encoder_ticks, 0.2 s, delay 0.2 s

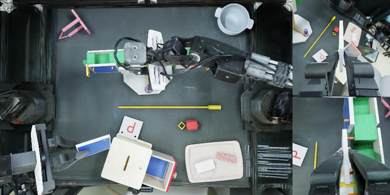R joints -20 3 2 23 43 -32, 114 39 260, -4 70 -71, 100 5 0, 7. L joints -41 -32 25 39 61 95, -103 151 348, 4 -78 -62, -82 -38 43, 7. Camera 4 -9 862, 4 1 -100, 0 -100 -1
1821,2080,2075,2308,2536,1681,7,1584,1683,2329,2491,2739,3124,7

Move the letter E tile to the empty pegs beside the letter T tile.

1814,2084,2071,2309,2538,1678,0,1602,1723,2308,2520,2742,3143,0
